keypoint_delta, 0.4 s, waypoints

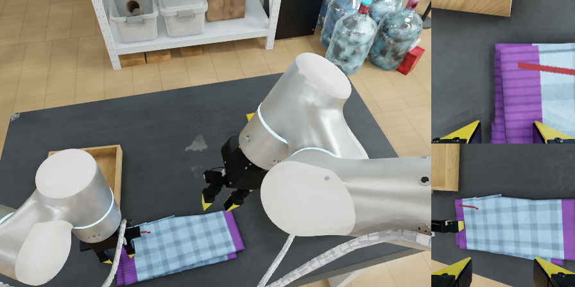R 1 669 323, -49 87 -9, 85 50 18, 50. L -240 842 268, 1 100 1, 97 -1 25, 39. Camera 862, 0 81 59, 100 0 0

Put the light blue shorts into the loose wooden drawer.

R500500500496498500504503501 L501505499461501489536500508
